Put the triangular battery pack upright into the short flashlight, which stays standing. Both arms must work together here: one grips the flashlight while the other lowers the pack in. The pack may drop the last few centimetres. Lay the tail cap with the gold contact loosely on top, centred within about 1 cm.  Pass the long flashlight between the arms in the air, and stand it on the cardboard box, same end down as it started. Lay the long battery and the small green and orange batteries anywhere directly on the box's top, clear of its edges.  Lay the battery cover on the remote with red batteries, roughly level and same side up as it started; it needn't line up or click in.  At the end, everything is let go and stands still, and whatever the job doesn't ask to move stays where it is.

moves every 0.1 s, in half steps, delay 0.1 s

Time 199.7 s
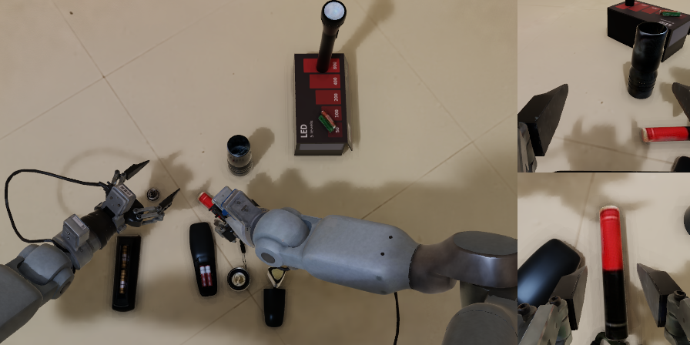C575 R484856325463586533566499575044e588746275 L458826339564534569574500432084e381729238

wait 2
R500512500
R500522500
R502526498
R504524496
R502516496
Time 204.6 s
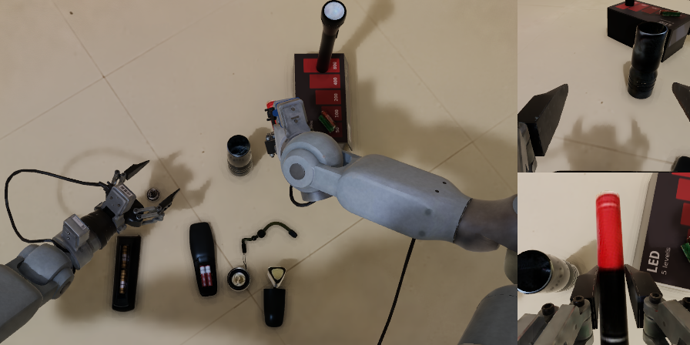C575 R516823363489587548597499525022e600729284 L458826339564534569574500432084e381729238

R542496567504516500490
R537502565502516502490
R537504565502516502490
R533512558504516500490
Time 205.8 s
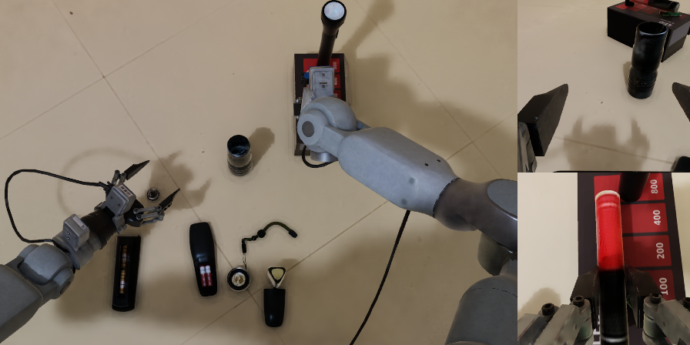C575 R532837382501587550600498502022e592732288 L458826339564534569574500432084e381729238

R491504507502502502490
R493506505
R491506505
R491506505
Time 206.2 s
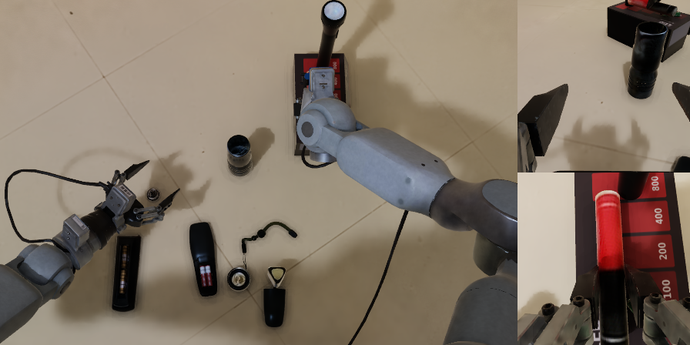C575 R532839382501587550600498501022e591732288 L458826339564534569574500432084e381729238

R491506505
R491506505
R491504505
R491500505
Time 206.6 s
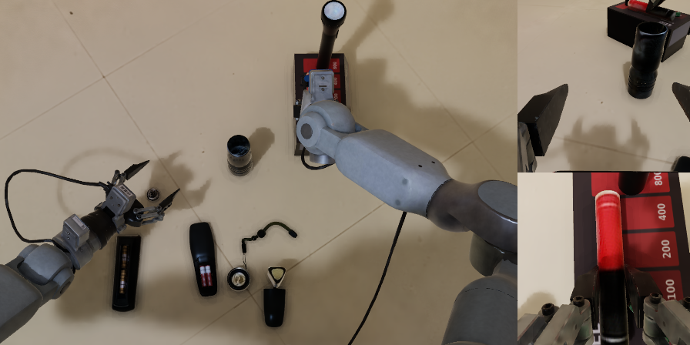C575 R533841382501587550600498501022e590733288 L458826339564534569574500432084e381729238

R489496507502500500514
R489496507502500502512
R489496505502500502510
R493494505
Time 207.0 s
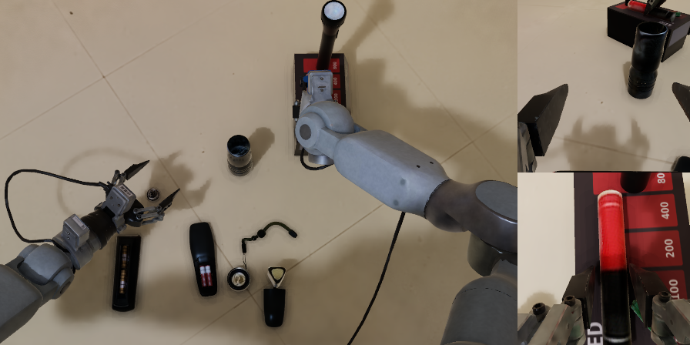C575 R532841382501587550600498501033e589734288 L458826339564534569574500432084e381729238

R493494505
R494496503
R496496504
R498498502
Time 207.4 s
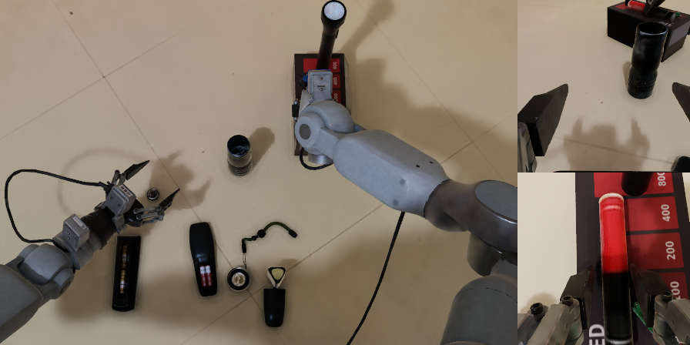C575 R532841382501586550600499501033e590733288 L458826339564534569574500432084e381729238

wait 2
R495474491498498500500
R494450481498496500500
R488454462498492500527 L510504503
R485472440494488499527 L520510504
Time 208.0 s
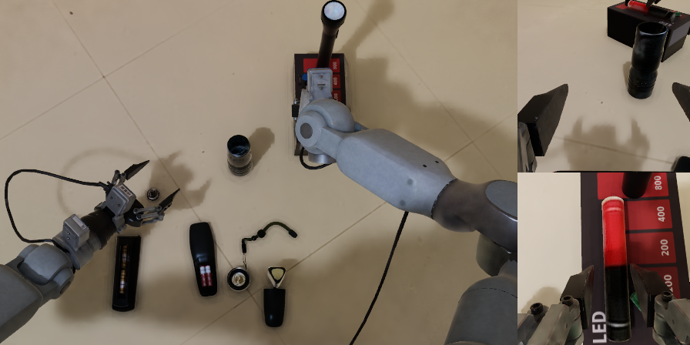C575 R531834379500587550600498503040e594731287 L458826339564534569574500432084e382730238

R481490423492486499519 L528516503e519528494
R485496424494488499505 L528520501e521532492
R485500422492488499500 L528520503
R485502420492488497500 L529518507
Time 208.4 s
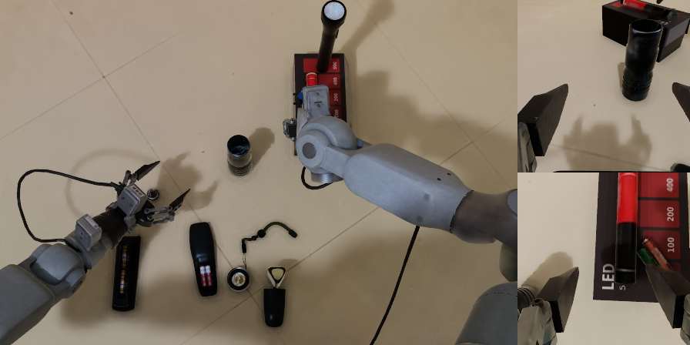C575 R528832365497589545599498512059e600730284 L464829339564534569573500432084e385734238

R485502424492488497500 L528520505
R485504422492486499500 L528520505
R489504422492488499500 L526520503e523526495
R489504422492488497500 L524518503e523526493
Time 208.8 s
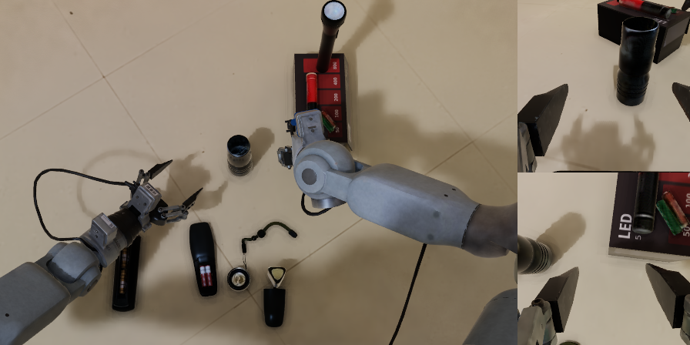C575 R525832350494591541598497520059e604729281 L470832340564534569573500432084e389738240

R485504422492488497500 L520516504
R487504422492488497500 L522514505
R487504420492488499500 L520514504
R487504420492488499500 L518514504
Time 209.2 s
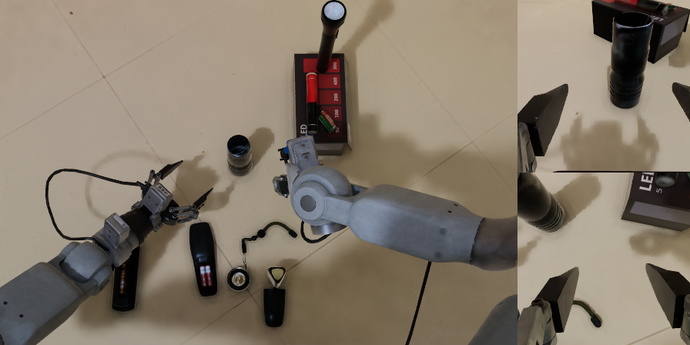C575 R522832335492593536596497528059e607729278 L475835341564533569573500432084e392742240

R489504422492486497500 L516514504
R489504422492486497500 L516514502e519520494
R489504424492488497500 L514514500e517520490
R489504422492488497500 L512510503
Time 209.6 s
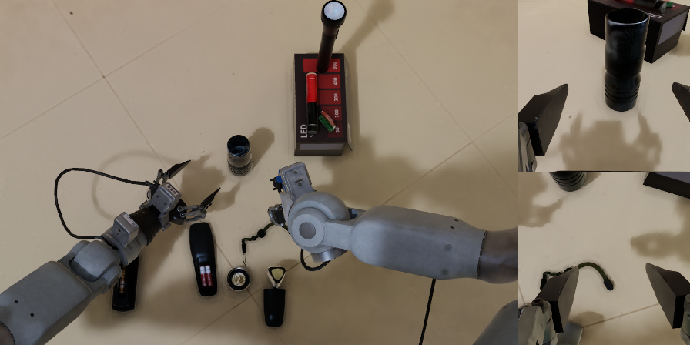C575 R519833321491595531593497537059e609729276 L478837342564534569573500432084e395744240

R487504422492488499500 L511510505
R489506422492488499500 L514508504
R490506426494488497500e500498502 L512508503
R492508431494490497500e497498506 L510508503
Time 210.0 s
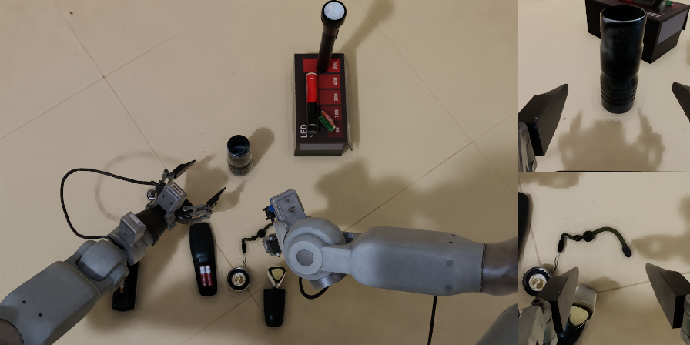C575 R516834306490596526590498544059e609730275 L480838343564534569573500432084e397746240

R491508443494490497500 L508508503
R492508451494492499500 L508506503
R493512457496492500500 L509506505e513512493
R496514461496494500500 L509506505e515514494
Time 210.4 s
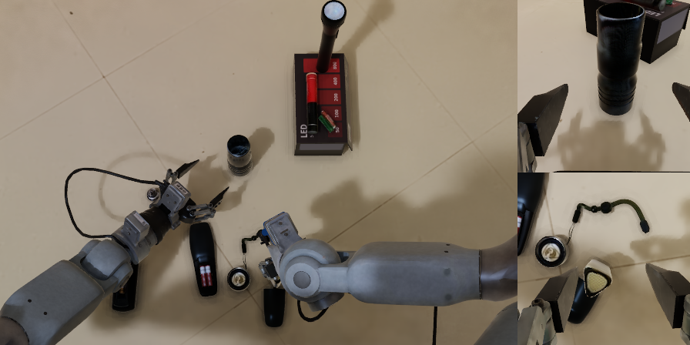C575 R515835297489597522587498549059e608730275 L482839343564534569573500432084e399747240

R497510475 L504504502
R498510484e492496513 L502506502
R498514484498498498500e490496517 L506506503
R501512488 L506504503
